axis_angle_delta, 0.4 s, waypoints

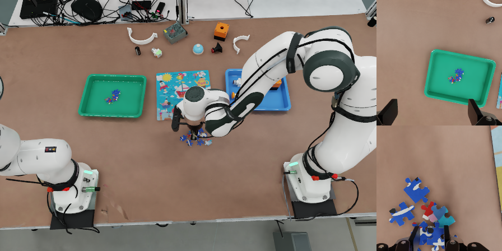R 196 -27 25, -2 0 -100, 99 -15 -2, 34. L 530 491 506, 0 4 -100, 10 -99 -4, 90. Camera -233 9 1076, 41 0 -91, -4 -100 -1

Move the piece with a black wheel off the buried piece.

right position: 0.5 -0.8 0.2; rotation: 0.02 -0.35 -0.94 3.1
